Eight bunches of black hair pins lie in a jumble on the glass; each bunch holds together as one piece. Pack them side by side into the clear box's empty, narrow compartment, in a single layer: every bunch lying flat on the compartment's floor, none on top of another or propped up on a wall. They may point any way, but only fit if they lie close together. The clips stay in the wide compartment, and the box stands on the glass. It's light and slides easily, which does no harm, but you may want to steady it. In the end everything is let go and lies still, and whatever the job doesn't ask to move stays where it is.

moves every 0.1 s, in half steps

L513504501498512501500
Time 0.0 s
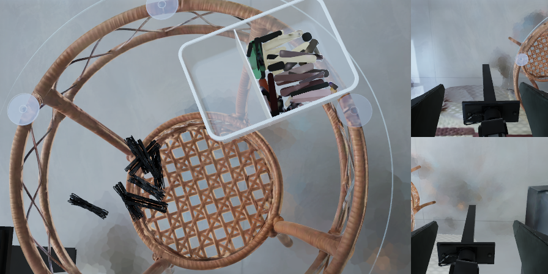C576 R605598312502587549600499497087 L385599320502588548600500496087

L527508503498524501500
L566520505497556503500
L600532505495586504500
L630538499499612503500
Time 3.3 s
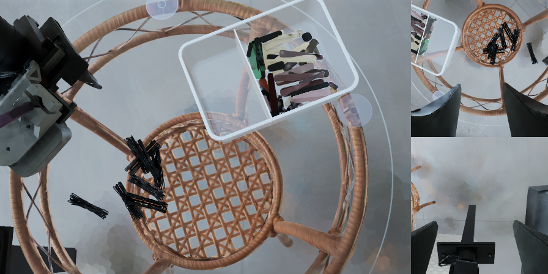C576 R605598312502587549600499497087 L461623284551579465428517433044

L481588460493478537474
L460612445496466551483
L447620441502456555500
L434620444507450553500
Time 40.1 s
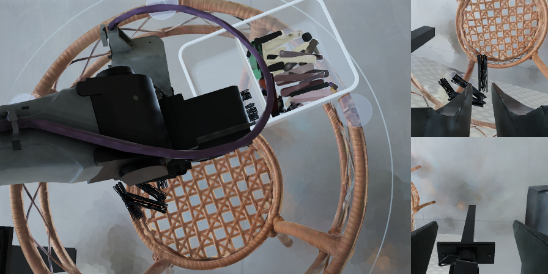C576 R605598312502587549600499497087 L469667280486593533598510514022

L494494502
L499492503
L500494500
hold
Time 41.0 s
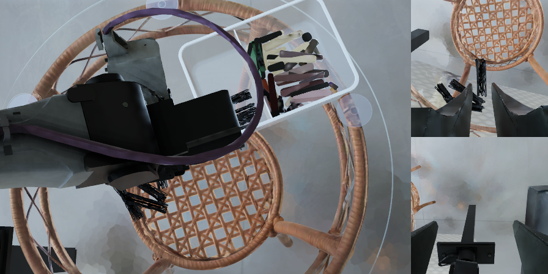C576 R605598312502587549600499497087 L469670281490593535599505515022

L493550492498500494500
L498538494498500494500
L502526495498500494500
L502514495497500497478
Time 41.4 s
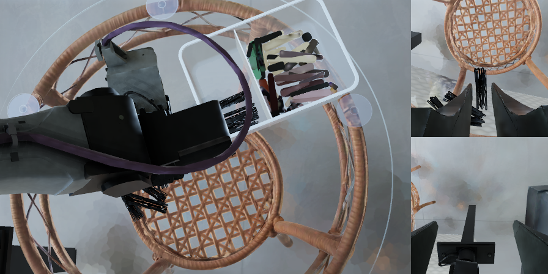C576 R605598312502587549600499497087 L470675281495593536599500515016

L500512494496500500478
L493512492495500504490
L493512492495502504490
L493512492495502504490
L495492493496502500490
L498472494497500493490
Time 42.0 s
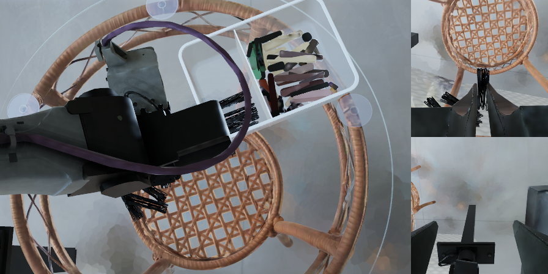C576 R605598312502587549600499497087 L470675281496593536599499515010

L503432497502500482490
L510394498505500473490
L512372504507506467490
L510372505507514467491
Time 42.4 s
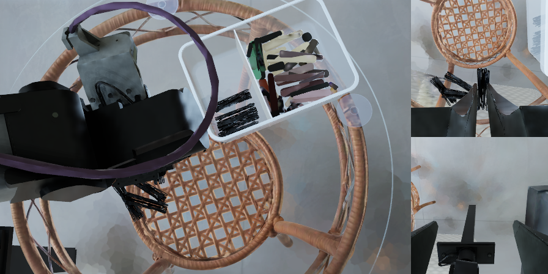C576 R605598312502587549600499497087 L470659281510591539598484514010

L527400520507546485491
L544426532508576499491
L557454553511598513491
L565472563516610520491
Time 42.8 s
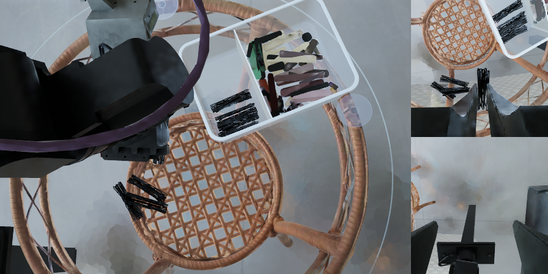C576 R605598312502587549600499497087 L476647286525589538596480482010

L566492571522618524491
L565498580526622522491
L565502593531624520491
L567506603535626519491
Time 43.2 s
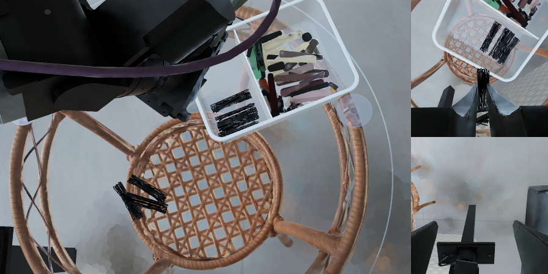C576 R605598312502587549600499497087 L485648299535588532573496432010

L559526593529610519491
L552542579522596519491
L536544550512566515491
L526536529505540509491
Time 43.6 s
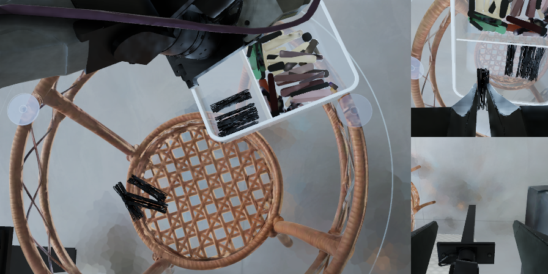C576 R605598312502587549600499497087 L490656309536590525539509408010

L522512517502522499491
L524498517502512495491
L521496516500508496491
L518496514500504496491
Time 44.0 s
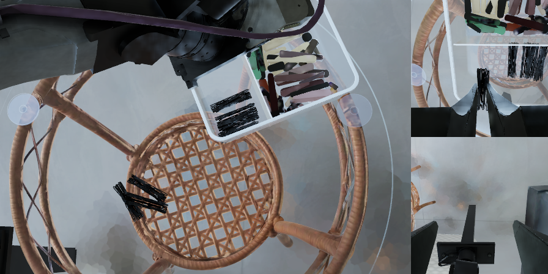C576 R605598312502587549600499497087 L490657309537590523533511406010

L518496514500504494491
L518496514498504494491
L515498511
L509500507
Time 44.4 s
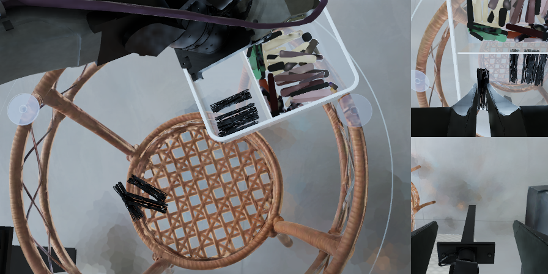C576 R605598312502587549600499497087 L492656311539589523532510406010

hold
hold
hold
hold
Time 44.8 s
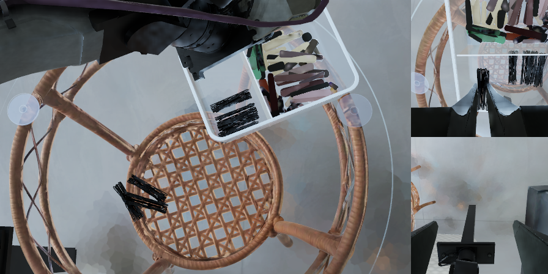C576 R605598312502587549600499497087 L493657311540589522531509405010

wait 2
L498518501500498504491
L498534501498498507491
L496558501495498510491
L497570503495498510491
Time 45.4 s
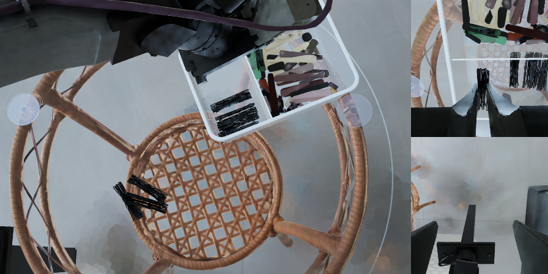C576 R605598312502587549600499497087 L493663311536591520531508405010

L499568503497498510491
L496564501497496510491
L496548500497496510491
L496536501498496507491
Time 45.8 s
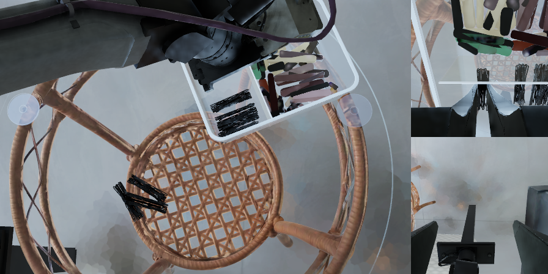C576 R605598312502587549600499497087 L493672311531593517531507405010

L497518503501498504514
L501502504504498500505
L504474505507496495500
L505448507509496490500
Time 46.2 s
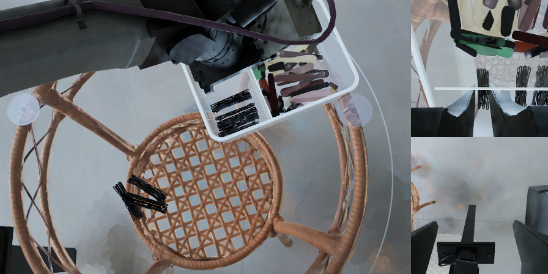C576 R605598312502587549600499497087 L492674311530594517531507405015

L507410508513496482500
L510374509517498476500
L505344507519498471500
L500338504521496471500
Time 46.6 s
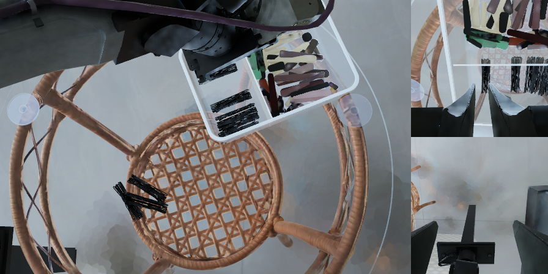C576 R605598312502587549600499497087 L494659312539589522531509406015

L478374465513518484504
L458410428507538502500
L438464387498564518500
L428508356492584529500
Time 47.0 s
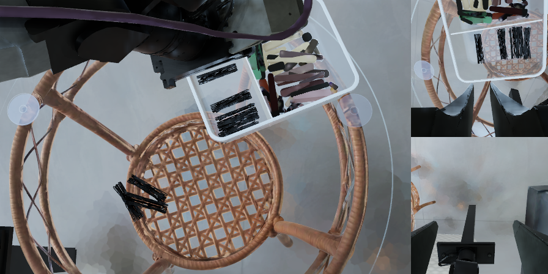C576 R605598312502587549600499497087 L487646302540590516514511402018

L417534345485596534500
L412538347481602533500
L414536364479596523500
L419538377478592515500
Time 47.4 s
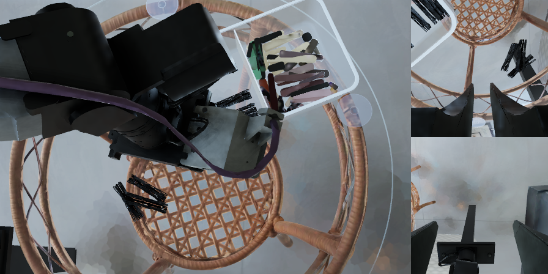C576 R605598312502587549600499497087 L473654280521597489466496406018

L444554414484566504500
L465568447490542497500
L482558470497522493500
L481540477498512494500
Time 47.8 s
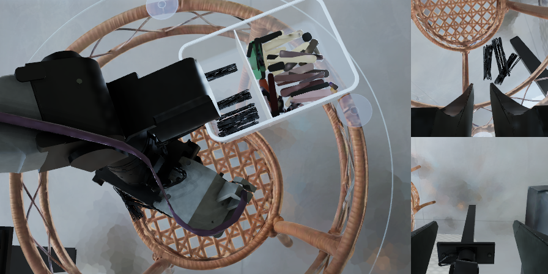C576 R605598312502587549600499497087 L468665274518596481447493415018

L486520480499508496500
L487506482497506499500
L489500483
L491500482
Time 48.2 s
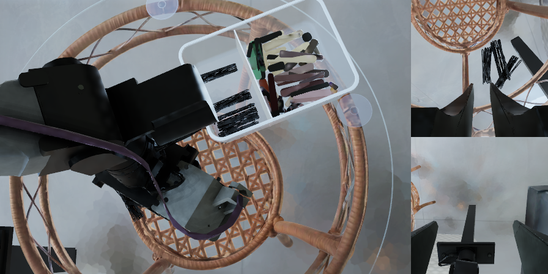C576 R605598312502587549600499497087 L468666273518596480446493416018

L489500483
L489500483
L492496486
L497494493
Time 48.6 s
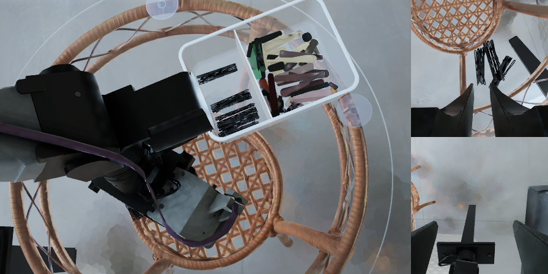C576 R605598312502587549600499497087 L466667271517596479445492417018

L500496496
hold
hold
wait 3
L503518501500498496500
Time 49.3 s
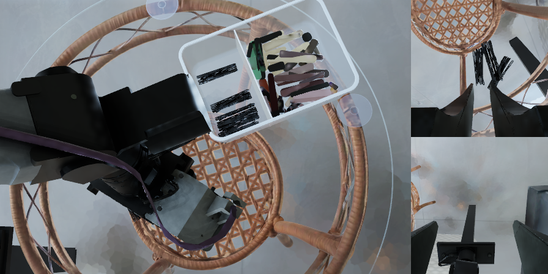C576 R605598312502587549600499497087 L467667271519596479444493417018

L506538500501496491500
L499548498501496491500
L492548497502496493500
L495536498502498495500
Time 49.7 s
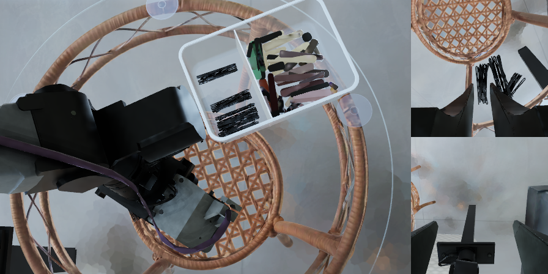C576 R605598312502587549600499497087 L468674271526595481444499417018

L498522501500498496500
L501510502501498497482
L498510501500498500481
L494510502499498503490
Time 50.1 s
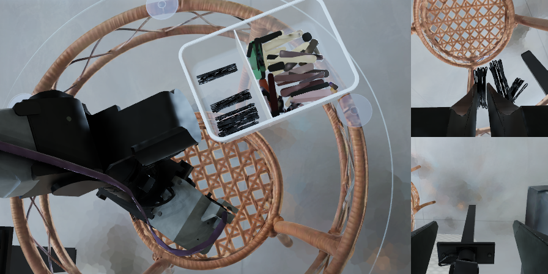C576 R605598312502587549600499497087 L469675271529594482444501417010

L494510502500496504490
L494510502500496504490
L496492501502496499490
L499472503502498495490
L501434504507496485490
L505398509510494475490
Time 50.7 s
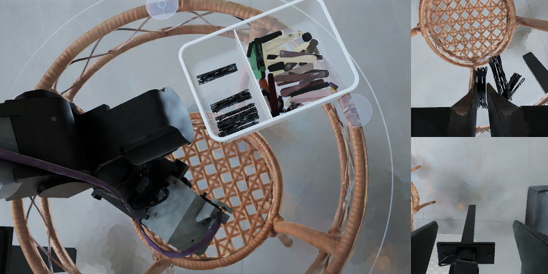C576 R605598312502587549600499497087 L469670271534593483445505417010

L529388538506470476490
L553396565500448483490
L583420605492422490490
L598438634488404496490
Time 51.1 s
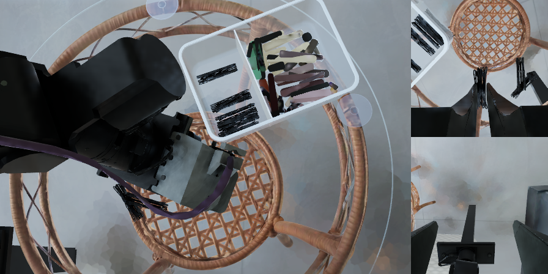C576 R605598312502587549600499497087 L479653281547588493467510406010

L589470644481396501490
L578486643479394502490
L557506622482408503490
L546522602484422504490
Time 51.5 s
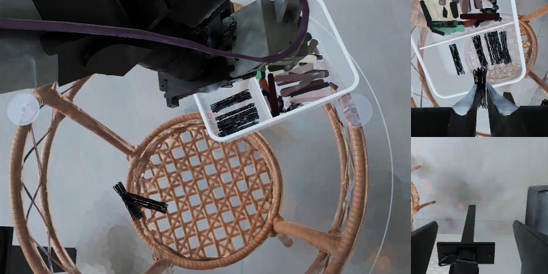C576 R605598312502587549600499497087 L492652301548588507513500401010

L522532564488448509490
L509534541493468509490
L503518525497482508490
L505504524501488504490
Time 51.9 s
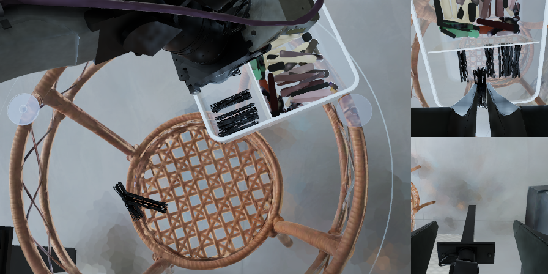C576 R605598312502587549600499497087 L493657304543590508528495404010

L505498524503490501490
L503498525503492501490
L502498523503492501490
L502498523505492502491
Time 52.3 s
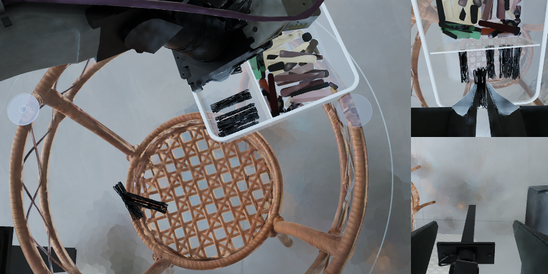C576 R605598312502587549600499497087 L494657305543590509529495405010

L501500519503494503491
L499502513
L498502507
hold
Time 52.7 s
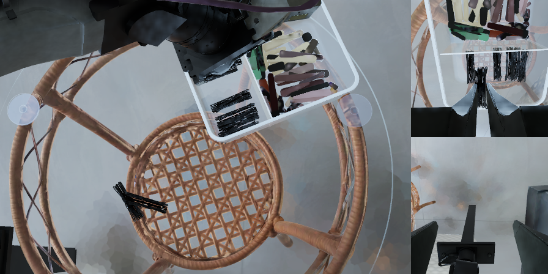C576 R605598312502587549600499497087 L494657307542590511532497405010

hold
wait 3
L501518497498500501491
L503534497495500504491
L503558497494500507491
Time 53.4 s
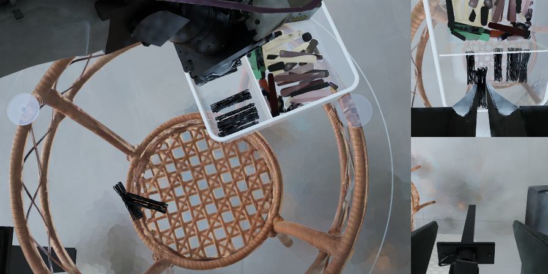C576 R605598312502587549600499497087 L494659307540591510532496405010

L505572496492502507491
L504572494492502507491
L501566491490502508491
L501550491491502505491
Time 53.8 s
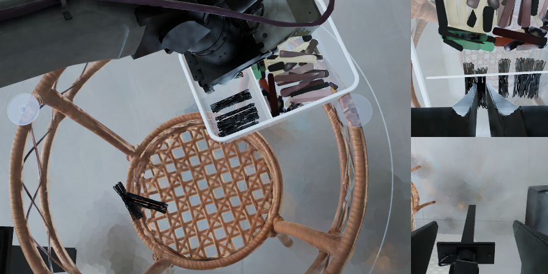C576 R605598312502587549600499497087 L494670307535594507532495405010

L503534492494502502491
L505514502500502500491
L504504509506502500491
L500502517511502502491
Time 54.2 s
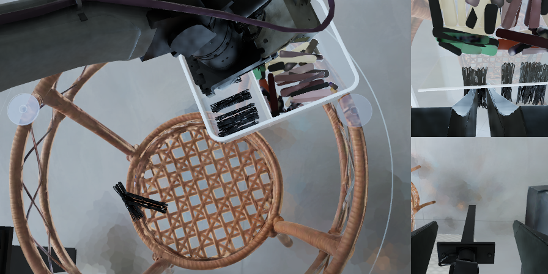C576 R605598312502587549600499497087 L493673307532594506533495406010

L495502526517502504491
L494500528519502504491
L494500528519502506491
L494502519512502504514
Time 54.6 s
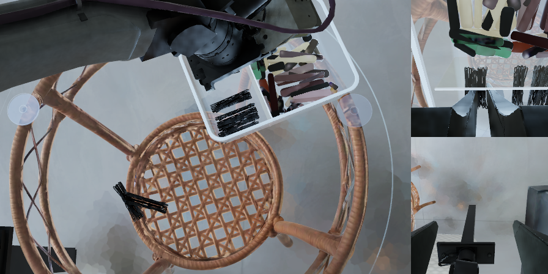C576 R605598312502587549600499497087 L492673311531594513533502406010

L496502512508504503505
L501474508509504496500
L505446509511504489500
L507408508513504484500
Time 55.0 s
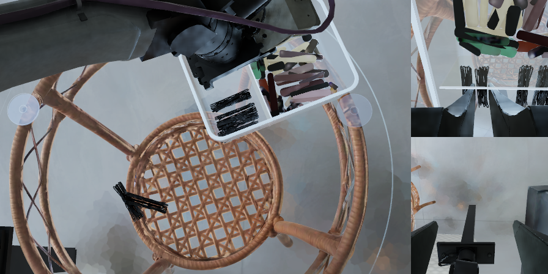C576 R605598312502587549600499497087 L492673312530594515533505406015

L509370507517504476500
L506340504521504471500
L504330500522504468500
L486372452513518482509
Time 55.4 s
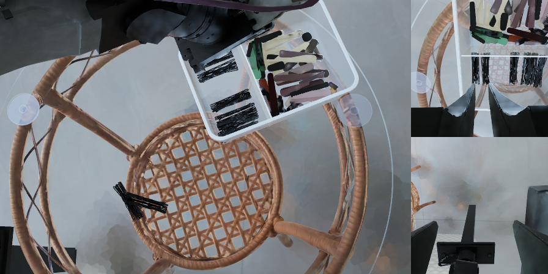C576 R605598312502587549600499497087 L493652312541588522533508406016

L471418406504534499509
L454474363495550515505
L444514337488562526500
L430532334484568530500
